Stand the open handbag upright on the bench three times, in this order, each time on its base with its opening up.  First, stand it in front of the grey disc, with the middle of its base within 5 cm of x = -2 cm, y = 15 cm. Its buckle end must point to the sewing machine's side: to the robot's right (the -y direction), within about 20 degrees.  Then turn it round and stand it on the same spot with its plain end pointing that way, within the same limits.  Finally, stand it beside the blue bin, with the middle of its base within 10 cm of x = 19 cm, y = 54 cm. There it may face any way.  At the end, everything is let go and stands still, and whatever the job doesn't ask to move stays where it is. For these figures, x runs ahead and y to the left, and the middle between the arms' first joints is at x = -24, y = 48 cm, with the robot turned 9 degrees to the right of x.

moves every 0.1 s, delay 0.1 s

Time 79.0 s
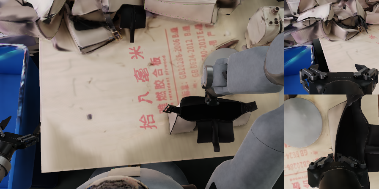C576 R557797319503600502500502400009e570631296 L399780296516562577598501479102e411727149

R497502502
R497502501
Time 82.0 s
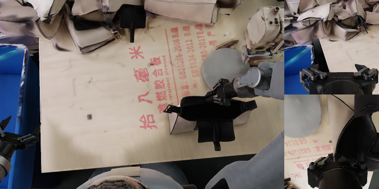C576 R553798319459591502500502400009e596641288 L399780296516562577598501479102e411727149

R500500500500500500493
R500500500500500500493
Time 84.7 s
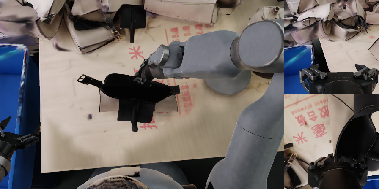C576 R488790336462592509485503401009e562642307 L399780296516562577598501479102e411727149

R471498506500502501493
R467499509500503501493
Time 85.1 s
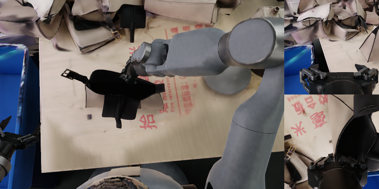C576 R476790338462592510482503402008e559647310 L399780296516562577598501479102e411727149

R471497508500502501493
R467498510500503500493
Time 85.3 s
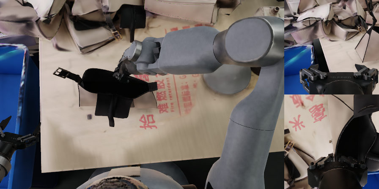C576 R472790340462592510480502402009e556650312 L399780296516562577598501479102e411727149

R459498509501502501493e486520511
R472498507e499522509
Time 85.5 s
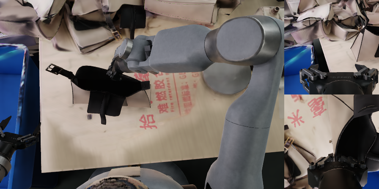C576 R464790342462592511479503402009e554653314 L399780296516562577598501479102e411727149

R476502505
R478505507500502501493
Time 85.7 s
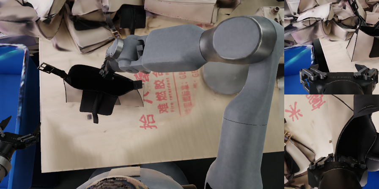C576 R460791342462592511478503402008e552657316 L399780296516562577598501479102e411727149

R477505506e495523508
R482503505e501525508
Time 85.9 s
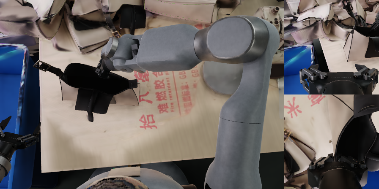C576 R457792343462592512477503403008e551659317 L399780296516562577598501479102e411727149

R487501504
R492503503
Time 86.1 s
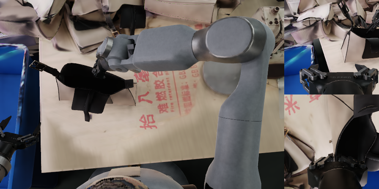C576 R454793344462592512477503403008e551664318 L399780296516562577598501479102e411727149

R495506502
R496506501e506517504
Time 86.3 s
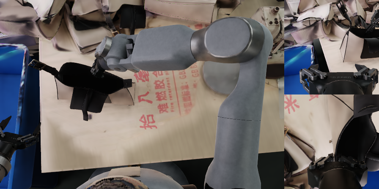C576 R453795344462592512477503403008e551666319 L399780296516562577598501479102e411727149

R498505502e508518503
R497503501
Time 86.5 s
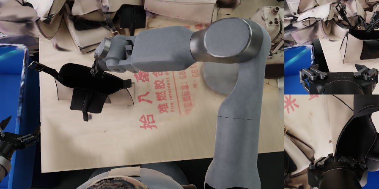C576 R453796344462592512477503403008e552669319 L399780296516562577598501479102e411727149

R497502501
R497502502
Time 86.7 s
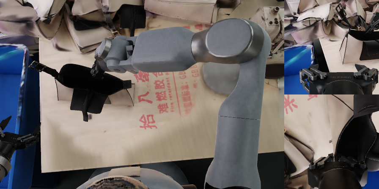C576 R453797344462592512477503403008e552670319 L399780296516562577598501479102e411727149

R497502501
R498502501e505511501
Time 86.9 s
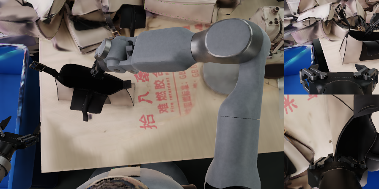C576 R452798344462592512477503403008e553671320 L399780296516562577598501479102e411727149

R498501501e505509501
R498499501
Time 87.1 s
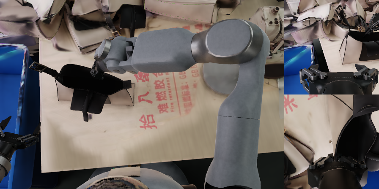C576 R453798344462592512477503403009e553672320 L399780296516562577598501479102e411727149

R498499501
R498499501
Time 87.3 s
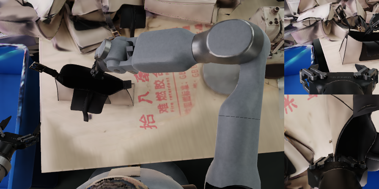C576 R453798344462592512477503403009e553673320 L399780296516562577598501479102e411727149

R498499501
R498499501
R498499501
R498499501
R498499501500501500540
R498499501500501500540
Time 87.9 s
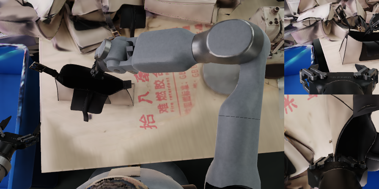C576 R452798344462592512477503403011e553673320 L399780296516562577598501479102e411727149

R499499501500500500537
R500500500500500500518
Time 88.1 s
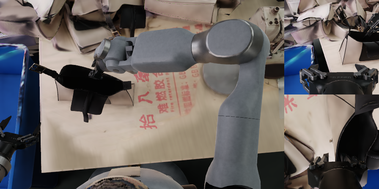C576 R452798344461591512476503403045e553673320 L399780296516562577598501479102e411727149

R501500500500500500506
hold
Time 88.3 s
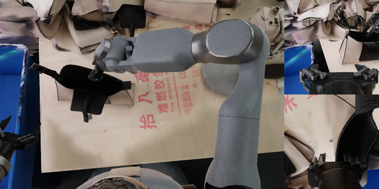C576 R452798344461591512477503403050e553673320 L399780296516562577598501479102e411727149

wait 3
R504490499
R508480498
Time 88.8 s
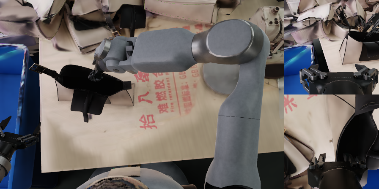C576 R453797344462592512477503403051e554672320 L399780296516562577598501479102e411727149

R512469498
R515464496
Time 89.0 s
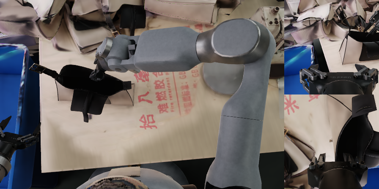C576 R454793344462592512477503403051e557669319 L399780296516562577598501479102e411727149

R516461496
R516460496e515462485
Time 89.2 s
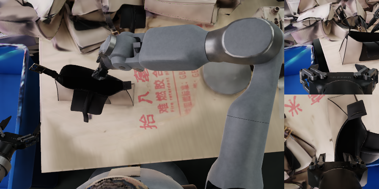C576 R459784343462592512476503403051e562662316 L399780296516562577598501479102e411727149

R514465497e509462484
R513471499
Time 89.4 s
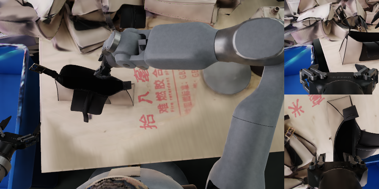C576 R461777342461591512477502403051e564656313 L399780296516562577598501479102e411727149

R508485500
R504495500
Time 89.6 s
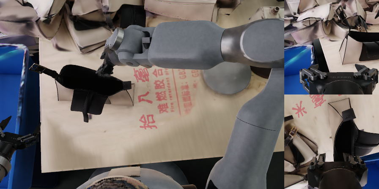C576 R463773342461591512477503403051e565653312 L399780296516562577598501479102e411727149

hold
hold
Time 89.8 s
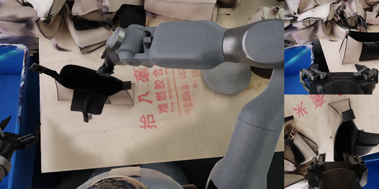C576 R463773341461591512477503403051e566652311 L399780296516562577598501479102e411727149

hold
hold
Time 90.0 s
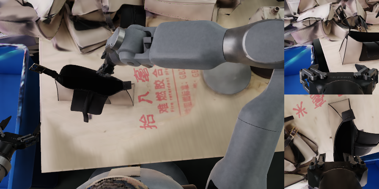C576 R463773341461591512477503403051e566652311 L399780296516562577598501479102e411727149

hold
hold
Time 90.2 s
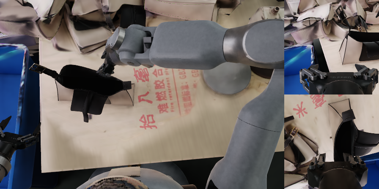C576 R463773342461591512477503403051e566652311 L399780296516562577598501479102e411727149

hold
hold
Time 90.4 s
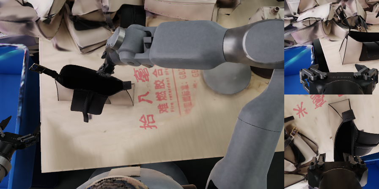C576 R463773342461591512477503403051e566652311 L399780296516562577598501479102e411727149

hold
hold
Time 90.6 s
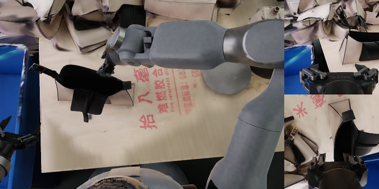C576 R463773342461591512477503403051e566652311 L399780296516562577598501479102e411727149

hold
hold
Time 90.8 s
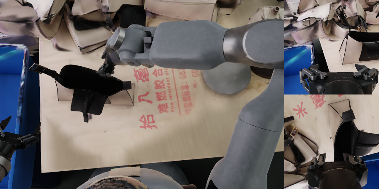C576 R463773342461591512477503403051e566652311 L399780296516562577598501479102e411727149

hold
hold
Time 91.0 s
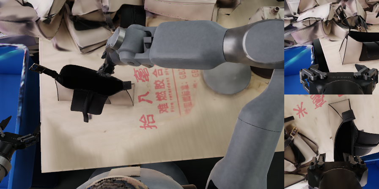C576 R463773342461591512477503403051e566652311 L399780296516562577598501479102e411727149

done
